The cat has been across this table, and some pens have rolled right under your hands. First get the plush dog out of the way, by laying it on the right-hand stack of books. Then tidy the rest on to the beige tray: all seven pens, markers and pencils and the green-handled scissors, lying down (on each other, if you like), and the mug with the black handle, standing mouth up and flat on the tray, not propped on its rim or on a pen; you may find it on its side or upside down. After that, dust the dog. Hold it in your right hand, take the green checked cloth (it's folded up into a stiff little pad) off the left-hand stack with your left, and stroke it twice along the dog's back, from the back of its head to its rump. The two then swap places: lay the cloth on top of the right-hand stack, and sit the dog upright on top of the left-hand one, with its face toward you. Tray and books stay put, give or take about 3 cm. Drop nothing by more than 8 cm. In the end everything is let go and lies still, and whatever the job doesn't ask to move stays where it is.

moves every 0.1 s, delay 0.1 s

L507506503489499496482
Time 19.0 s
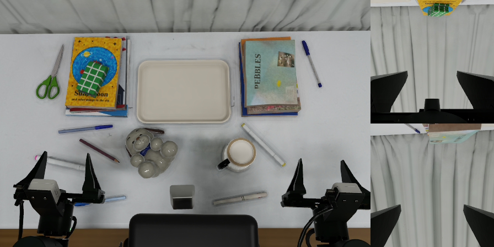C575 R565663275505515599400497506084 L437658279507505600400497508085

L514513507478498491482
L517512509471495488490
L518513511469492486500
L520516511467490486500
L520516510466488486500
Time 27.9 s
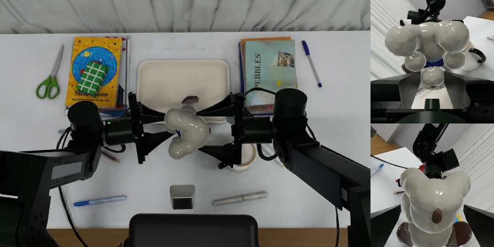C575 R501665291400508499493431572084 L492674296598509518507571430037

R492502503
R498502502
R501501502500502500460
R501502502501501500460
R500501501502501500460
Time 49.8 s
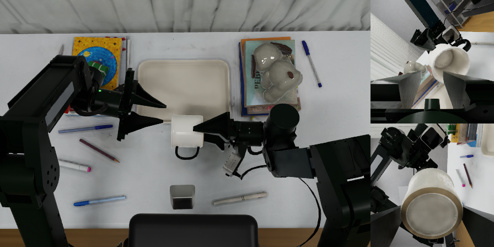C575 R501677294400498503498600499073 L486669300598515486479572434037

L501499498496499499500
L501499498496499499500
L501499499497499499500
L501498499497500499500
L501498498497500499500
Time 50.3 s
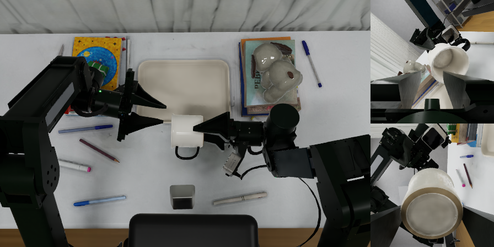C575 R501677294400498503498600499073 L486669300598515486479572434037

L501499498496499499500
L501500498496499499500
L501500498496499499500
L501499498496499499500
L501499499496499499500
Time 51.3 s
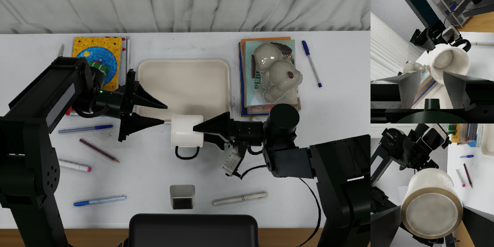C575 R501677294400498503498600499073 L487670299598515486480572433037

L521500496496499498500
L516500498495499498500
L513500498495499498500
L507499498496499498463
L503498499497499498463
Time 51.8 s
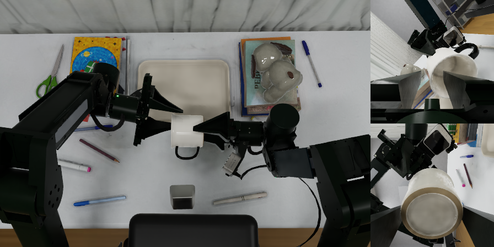C575 R501677294400498503498600499073 L495671297598514486480571432029

L501498498497499498479
L501498498496500499492
L500498498496500499492
L500499497495500499493
L500500497495500499493
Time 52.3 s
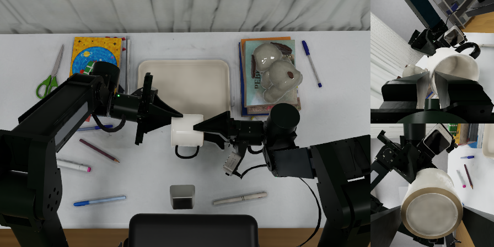C575 R501677295400498503498600499073 L496670298598513487481573434008

L500500497495500499493
L500500497494500499493
L500500497494500499493
L500499497495500499493
L501499497495500499493
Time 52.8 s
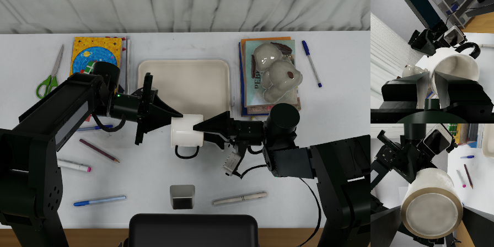C575 R501677295400498503498600499073 L496670298598513486481572434008

L501499497495500499493
L501499497495500499493
L501499497495500499493
L500499497495500499493
L500499497495500499493
L501499497495500499493
L501499497495499499493
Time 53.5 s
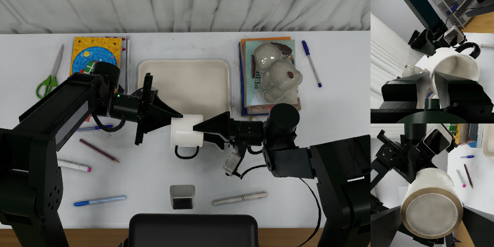C575 R501677295400498503498600499073 L496670298598513486481573434008

L501499497495499499493
L500498498495500499493
L500498498495500499493
L500498498495500499493
L500498498495500499493
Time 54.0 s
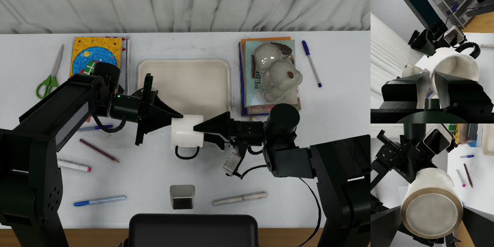C575 R501677294400498503498600499073 L496671297598513486481573434008

L500498498495500499493
L500498498495500499493
L500498498495499499493
L500498498495499499493
L500498498495500499493
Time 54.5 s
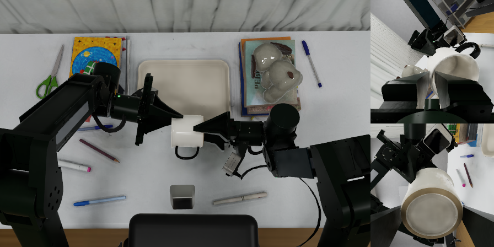C575 R501677294400498503498600499073 L496671297598513486481573434008

L500498498495500499493
L500498497495500499493
L500498498495499499493
L500498498495499499493
L500498498495500499493
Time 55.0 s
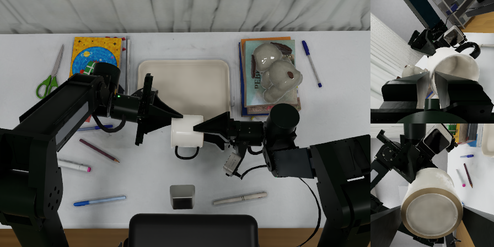C575 R501677294400498503498600499073 L496671297598513487481573434008

R500499500500500500514 L500498498495500499493
R500499500500500500511 L500498497495500499493
R500500500500500500509 L500499497494500499493
R501500503 L501497498495499498494
R517500503 L501496498496499498494
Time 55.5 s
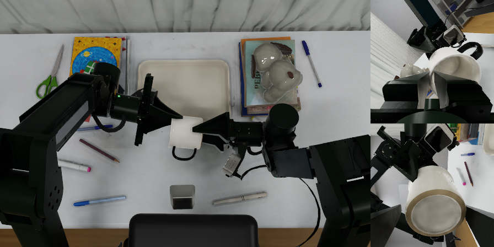C575 R500677294400498501498600499083 L496671297598514486480571433007

R533500503 L501496498497500498494
R544500501 L501496498497500498494
R545502498 L501496498497500497494
R533504497499504499500 L499498505507501503494
R516504497500501497500 L499497504506501503494
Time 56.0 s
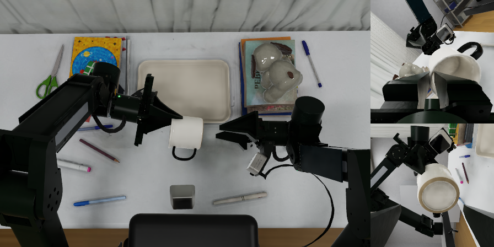C575 R516676294400497504497600501083 L495672298598518486478572434007

R512503498502501494500 L498499508513502508494
R520505495491506484500 L497500512521506513494
R527507491479511475500 L496503517529509519494
R532508490478517471500 L496505515529512521494
R537509492479522470500 L496507514528514522494
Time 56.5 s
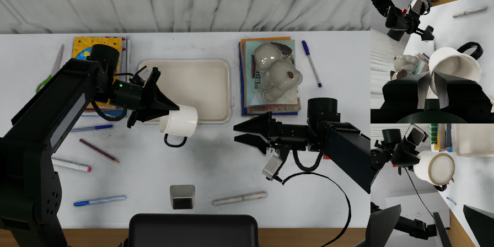C575 R525676293403519513518598491083 L493676305588546490453580463007

R541510493481528472500 L496507515527517522494
R543509493482532474500 L495507516526519523494
R543508494486536478500 L495509516524521524494
R544507495490538480500 L494512515522522526494
R546506496495541482500 L494512515520524527494
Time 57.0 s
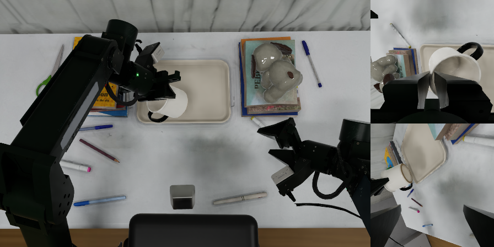C575 R544678288433560543544579457083 L489680314559581497420559514007

R547504496499542484500 L493511516518525528494
R546502496504541487500 L492511516515526529494
R545500497508540490500 L491511516513526530494
R539498498511535493500 L491511515510527530494
R534495499512529494500 L491511513508526530494
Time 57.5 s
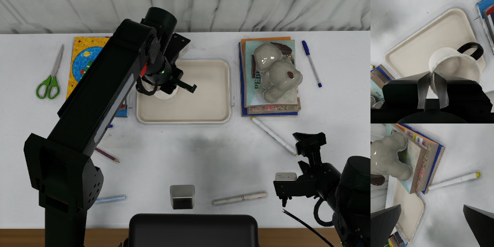C575 R564681285484568572529573438083 L485685324516598506420510559007

R526494501511521496500 L491513510504520525494
R520494502509516498500 L492515509502514519494
R512495502506510500500 L493516505500507510494
R507495502503505500500 L494515502500503505494
R504495502502503500500 L497509501
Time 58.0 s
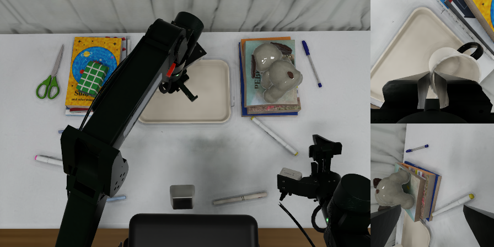C575 R572680284505560580518578441083 L483691329491599511438486577007

R504496502502503500500 L498504501
R504496502502503500500 L498501501
R504496502502503500500 L498501500
R504496502 L498501500
R504496502 L498501500
R504496502 L497501500
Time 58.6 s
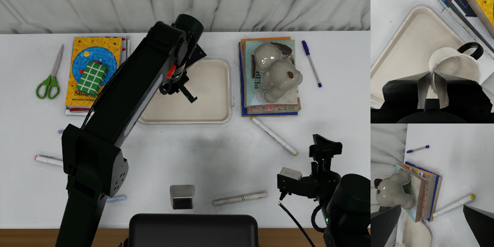C575 R572680284505559580518579441083 L483692329491599511439485578007

R504496502 L498501500
R504496502
R503497501
R503497501
R502498501
R502498501
R503498501
R502498501
R502498501
R503498501
R503498501
R502498501
R502498501
R502498501
R502498501
R502498501
R502498501
R501498501
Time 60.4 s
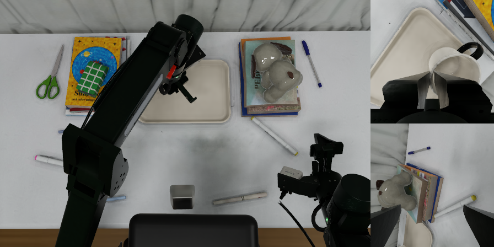C575 R572679284506558581517579442083 L482692329489599511439485578007

hold
hold
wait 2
L500503500
L500506500
L500508500
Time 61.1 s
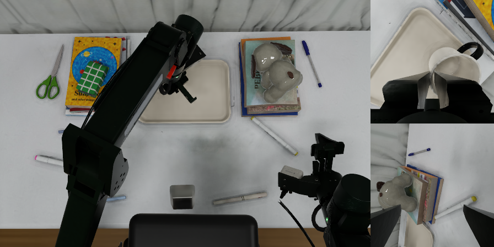C575 R572679284507558581516579442083 L482693329489599511439485578007

L500508500
L501508501
L501507501
L501507501
L500508500
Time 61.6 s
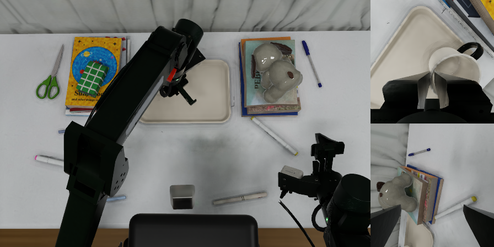C575 R573679284507558581516579442083 L482696329489599511439485578007

L500508500
L501508501
L501508501
L501508501
L500500500
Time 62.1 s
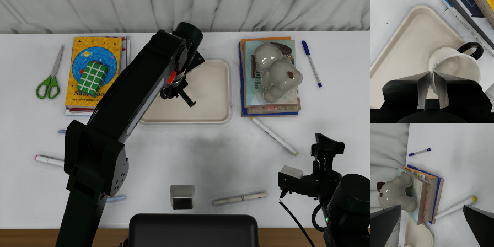C575 R573679284507558581516580442083 L482698328489599511439484578007

hold
hold
hold
R505505512496505511460 L500501500500500500524
R510510525492510521460 L500501500500500500524
R512514536489515529465 L501501499499500500517
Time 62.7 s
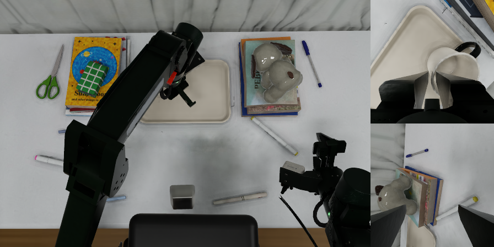C575 R574681287506562578508578438060 L481698329488599512439483578020

R512516539487518533483 L502501497
R512518538485520534494 L501486493498501499495
R511520536484521533500 L500472489498501499495
R510521535482522532500 L477474480498507498500
R510521534480523531500 L455485474497513498500
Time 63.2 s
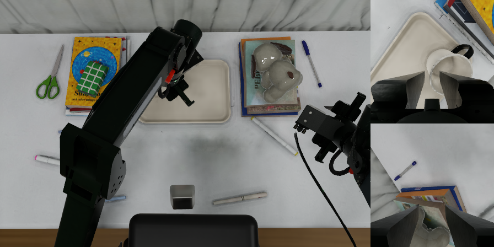C575 R581687308495578563453554430034 L479692326487599512440483579025

R510522533479524530500 L441496473497518497500
R510523531478525529500 L440500474497520496500
R509522529477525527500 L444501474498522496500
R508521528476525526500 L445503473498523495500
R506519522478522522500 L449512475498522495500
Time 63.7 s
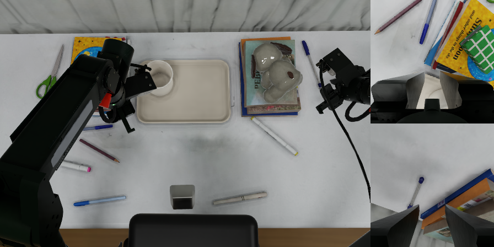C575 R588695328481589542415506448034 L449690312492599509462488592025

R504518516480519518500 L454519478498520496500
R501514508484513513500 L467523483499517496500
R499512503487509510500 L476522487500515496500
R497508498492505506500 L488516492501512496500
R496507495495502504500 L493511495500508496500
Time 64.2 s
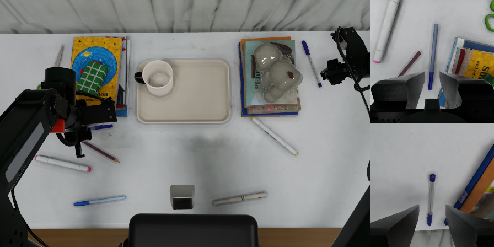C575 R591699337472592528406480473034 L428700303496600508484492598025

R497505495497500503500 L501505498500505496500
R497505496498499502500 L504502498500503496500
R497506496498499502500 L507502498499502496500
R497506496 L506501498499501497500
R497506496 L506501498499501497500
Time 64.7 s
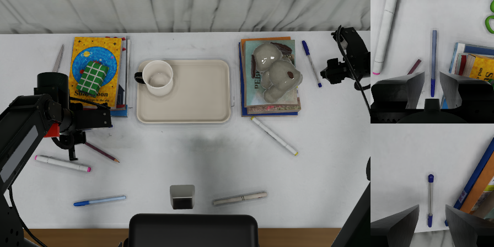C575 R591699337472592527406478475034 L426701302497600509489491599025

R497506496 L506501498499501497500
R497506496 L506501498499501497500
R498505496 L506501498499501497500
R499503498 L506501498499501497500
R499502498 L505500499
R499502498 L503500499
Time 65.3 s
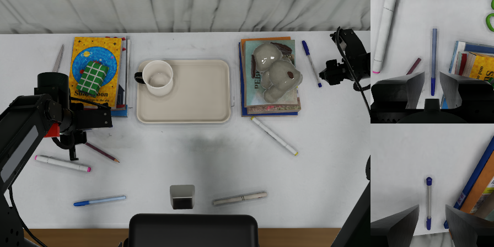C575 R590700337471592525406477475034 L427701302499600509490491599025

R499502499 L502500499
hold
hold
hold
hold
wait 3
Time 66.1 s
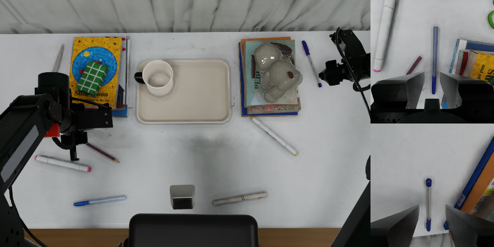C575 R590701336470592525406476475034 L427701302500600508490492599025

L500503500
L500506500
L500507501
L500507501
L500508501
L500507501
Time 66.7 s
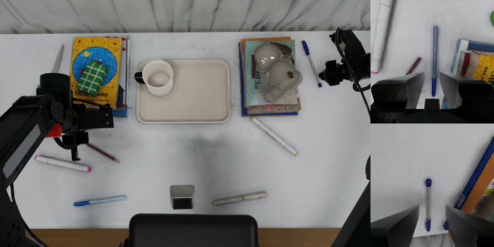C575 R590701336470592525406476475034 L427704303500600508490492599025

L500508501
L500508500
L500507500
L500507501501500499500
L500508501
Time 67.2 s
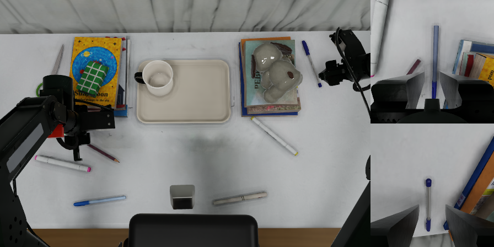C575 R590701336470592525406476475034 L427707303500600508490492599025

L499508500
L499507500
L499508500
L499507500
L499507500
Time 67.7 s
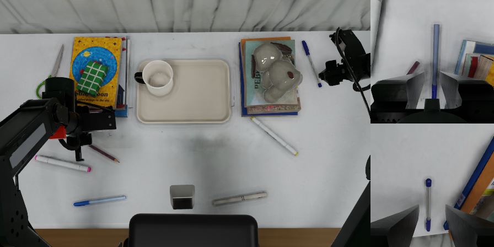C575 R590701336470592525406476475034 L428710303501600509490491599025

L499508501
L500500500
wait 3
L499500499500500500475
L498500499500500501475
L498499500500500501489
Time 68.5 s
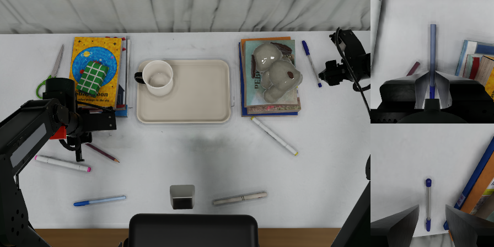C575 R590701336470592525406476475034 L428711303501600508490492599010

L498499500500500501492
L498499500500500501492
L498499501500500501492
L498499501
L498499501
L498499501
L498499501
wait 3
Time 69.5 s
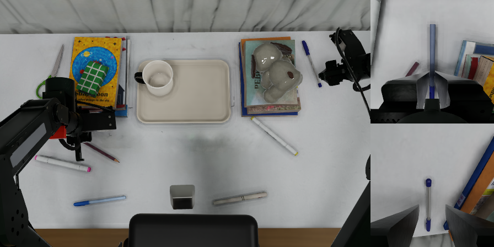C575 R590701336470592525406476475034 L427710303500600509490491599009

hold
hold
L501485499
L503470499
L522463503501501500492
L540466505501502499492
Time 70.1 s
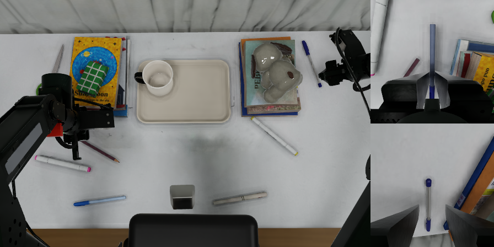C575 R590701336470592525406476475034 L428703304499600509491491599009

L556476506501502499492
L561484508501501499492
L564493509501501500492
L563499509501501500492
L561505509501501500492
